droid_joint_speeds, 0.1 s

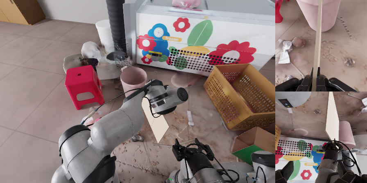R joints 94 -92 21 -156 -41 67 -105, 136 -191 539, 85 -1 -53, 0 100 -1, 89. L joints -10 -3 -39 -116 30 118 -83, 453 -101 365, 43 23 -87, 36 -93 -7, 6. Camera -46 35 1117, 64 0 -77, -1 -100 0

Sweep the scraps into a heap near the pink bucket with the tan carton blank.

[0.00, 0.00, 0.00, 0.00, 0.00, 0.00, 0.00, 0.00, -0.05, 0.10, -0.05, 0.09, 0.03, 0.05, -0.07, 1.00]
